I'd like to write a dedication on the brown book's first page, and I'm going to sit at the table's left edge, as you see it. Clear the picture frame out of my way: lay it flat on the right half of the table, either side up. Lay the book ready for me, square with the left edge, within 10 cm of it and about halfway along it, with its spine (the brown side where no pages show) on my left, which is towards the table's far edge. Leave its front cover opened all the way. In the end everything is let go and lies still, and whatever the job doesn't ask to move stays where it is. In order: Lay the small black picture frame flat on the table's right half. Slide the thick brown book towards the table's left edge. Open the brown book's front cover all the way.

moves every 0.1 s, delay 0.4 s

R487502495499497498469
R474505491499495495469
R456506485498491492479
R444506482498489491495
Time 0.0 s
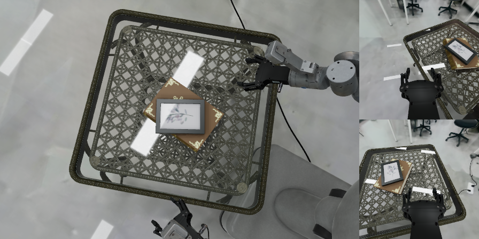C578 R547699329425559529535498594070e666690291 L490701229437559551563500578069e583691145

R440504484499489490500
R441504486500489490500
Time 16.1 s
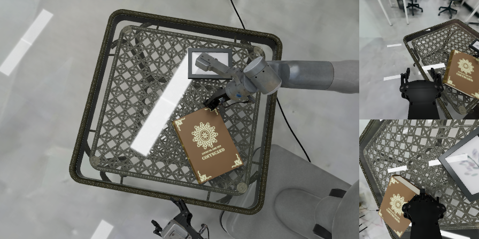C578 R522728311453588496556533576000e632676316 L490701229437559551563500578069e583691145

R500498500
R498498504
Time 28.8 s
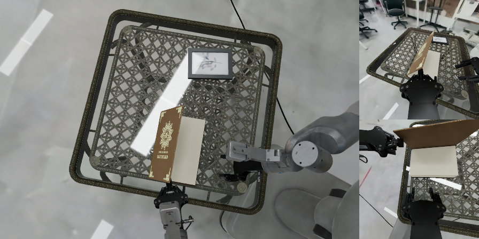C578 R532712260434575495511516598049e641688301 L490699251485544589599499517000e556676137

L470499506
L478499505
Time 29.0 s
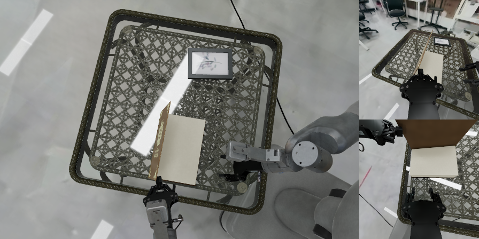C578 R532712260434575495511516598049e641688301 L483696252485544589599499517000e552675140

L477501506500498501500
L471508507499497500500
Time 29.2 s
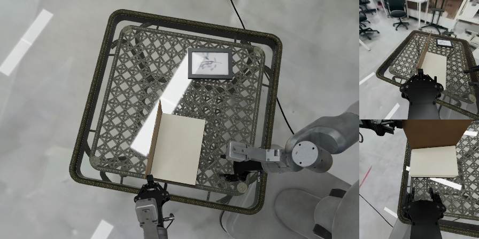C578 R532712260434575495511516598049e641688301 L479695253484543589598500518000e548674143

L480505505
L481507506500498500500
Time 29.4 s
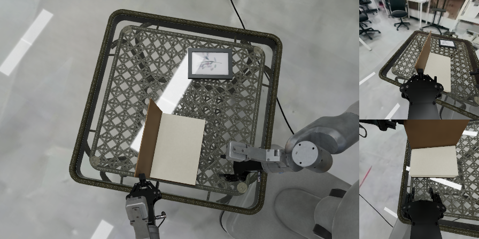C578 R532712260434575495511516598049e641688301 L473695254483543589598500519000e546673146

L475515507500497500500
L483511506
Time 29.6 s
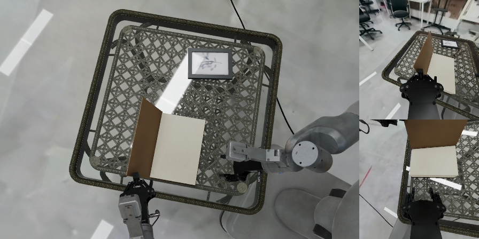C578 R532712260434575495511516598049e641688301 L468698255481544588598500521000e544673149

L486513506500498500500
L482521506499497500500
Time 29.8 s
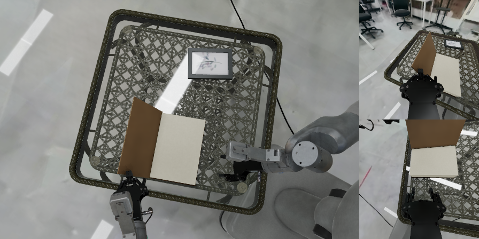C578 R532712260434575495511516598049e641688301 L464699256480544587597500522000e542672153

L488516505499497499500
L492513505500497499500
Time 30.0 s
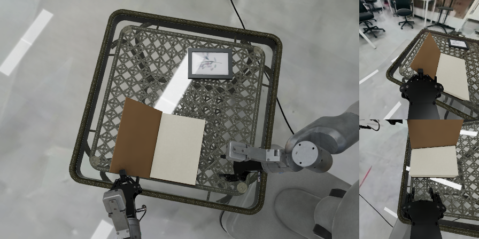C578 R532712260434575495511516598049e641688301 L460702257478544587597500524000e541672156

L491516504500497500500
L494515503
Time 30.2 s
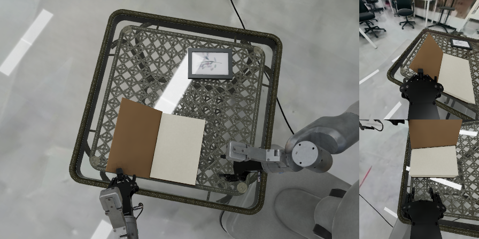C578 R532712260434575495511516598049e641688301 L456706257477545586597500526000e540672159

L495512503499498500500
L496511502
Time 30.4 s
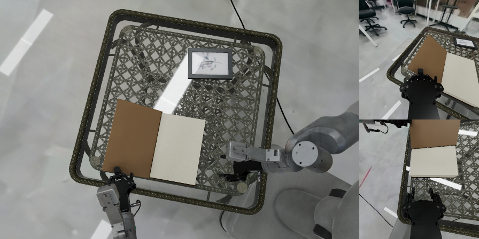C578 R532712260434575495511516598049e641688301 L454708258475545586596500528000e539672162

L498511503500498500500
L498508501
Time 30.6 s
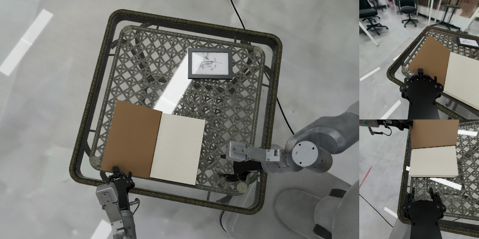C578 R532712260434575495511516598049e641688301 L453712259474545585596500529000e539672163

L499507501
L499508500
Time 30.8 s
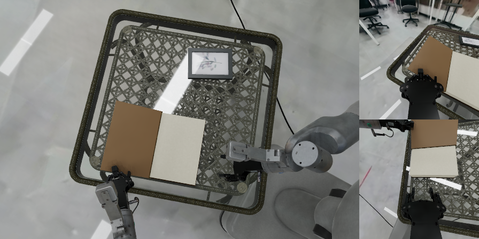C578 R532712260434575495511516598049e641688301 L452714259473546585595500530000e539672165

L499507501500499499500
L499507501
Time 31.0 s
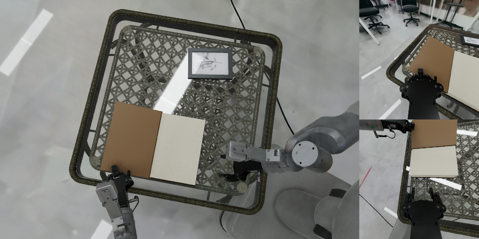C578 R532712260434575495511516598049e641688301 L452716260472545584595500531000e539672166

L499507501
L500505500
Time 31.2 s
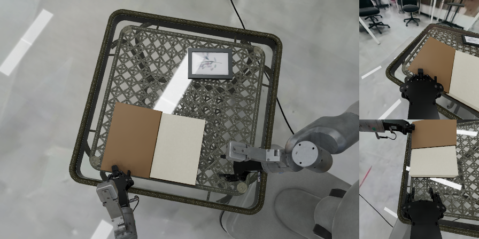C578 R532712260434575495511516598049e641688301 L452717260472546584595500532000e539672166

L501503500
L501503500
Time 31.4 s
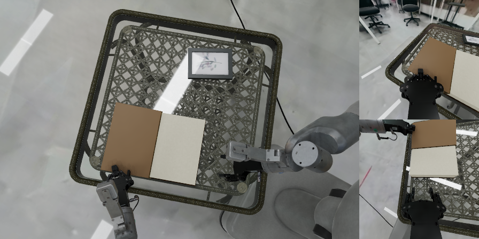C578 R532712260434575495511516598049e641688301 L451718260471546584595500532000e539672167

L501503500
L501502500
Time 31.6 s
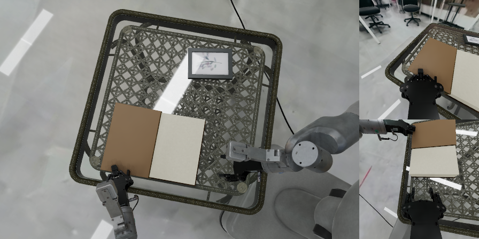C578 R532712260434575495511516598049e641688301 L451719260471545584595500533000e539672168

L502502500
L502502500
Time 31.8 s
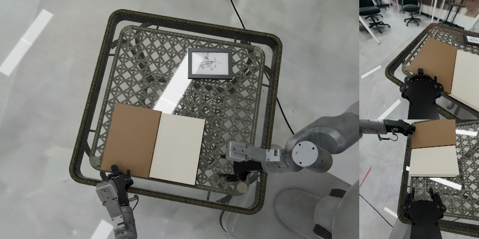C578 R532712260434575495511516598049e641688301 L451719260471545584595500533000e539672168

L501503500
L501504499
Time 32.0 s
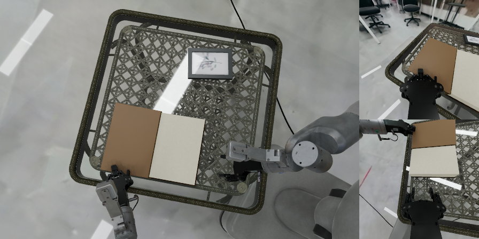C578 R532712260434575495511516598049e641688301 L451719260471545584595500533000e539672168

L501504499
L501504499
L501504499
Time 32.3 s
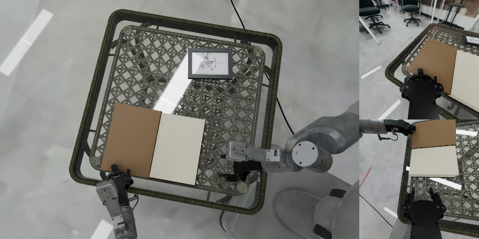C578 R532712260434575495511516598049e641688301 L451718260471545584595500532000e539672168

L501503499
L501495495
L500487491
L502474480499499500516
L505463473500499500516
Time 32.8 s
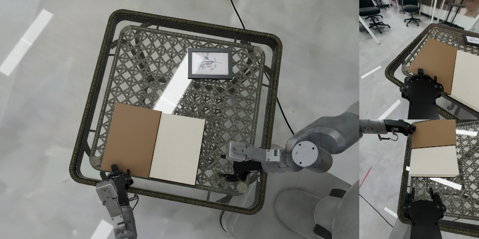C578 R532712260434575495511516598049e641688301 L451719260471545584595500532000e539672168

L507463469500500501540
L509467471499500500540
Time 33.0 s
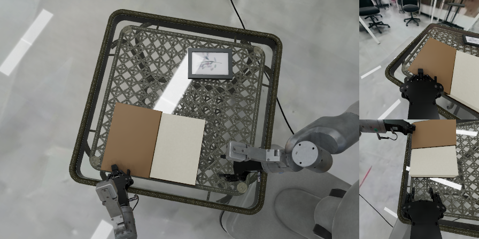C578 R532712260434575495511516598049e641688301 L451716259471546584595500532000e539672165

L508474476499500500540
L506479481500500501527
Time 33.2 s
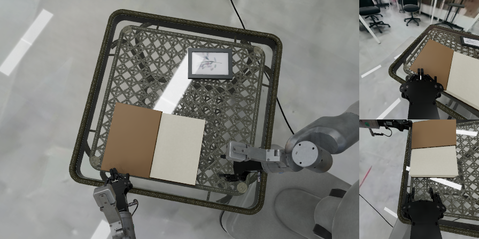C578 R532712260434575495511516598049e641688301 L452708254471546584594499533012e540672159

L505488487500500500515
L503493492500500500506
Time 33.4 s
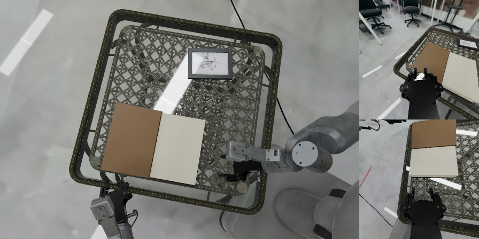C578 R532712260434575495511516598049e641688301 L454701248471546584594499533041e541671153

L502498497
L501500498
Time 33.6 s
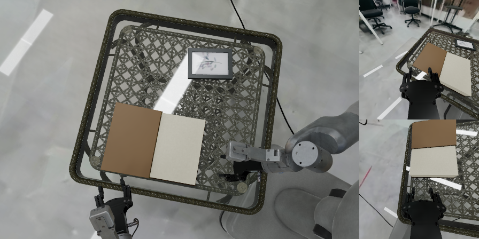C578 R532712260434575495511516598049e641688301 L455696245471546584594500533063e542670148

hold
hold
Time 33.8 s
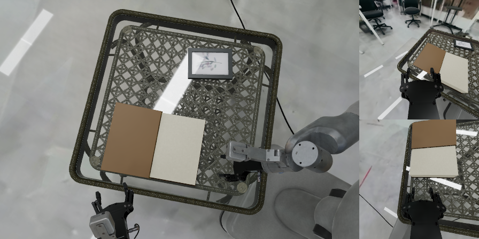C578 R532712260434575495511516598049e641688301 L455695243471546584594501533068e542670147

hold
hold
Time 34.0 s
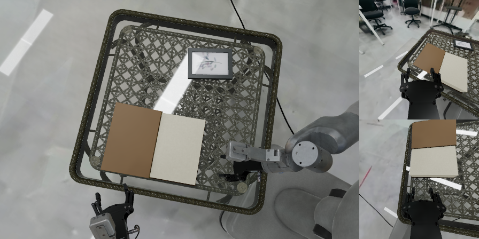C578 R532712260434575495511516598049e641688301 L456694243471546584595501533068e542670146

hold
hold
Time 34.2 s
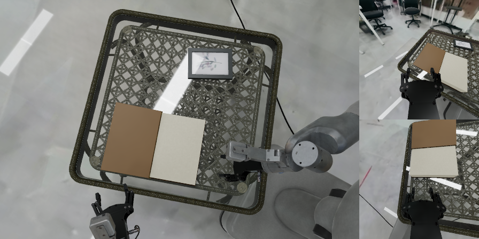C578 R532712260434575495511516598049e641688301 L456694243471546584594501533068e543670146

hold
hold
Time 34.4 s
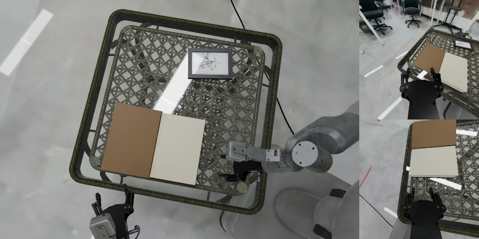C578 R532712260434575495511516598049e641688301 L456695243471546584594500533068e543670146

hold
hold
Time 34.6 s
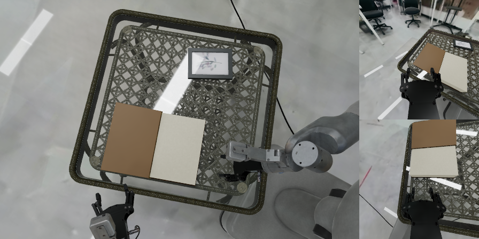C578 R532712260434575495511516598049e641688301 L456695242471546584594500533068e543670146

hold
hold
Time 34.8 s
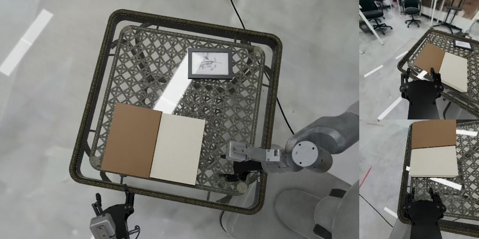C578 R532712260434575495511516598049e641688301 L456695242471546584594500533068e543670146

hold
hold
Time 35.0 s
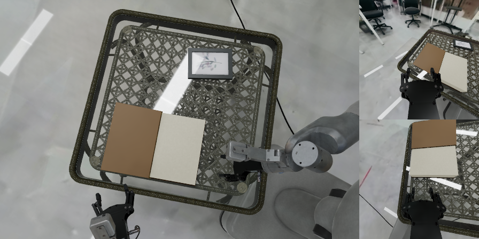C578 R532712260434575495511516598049e641688301 L456695242471546584594500533068e543670146

done
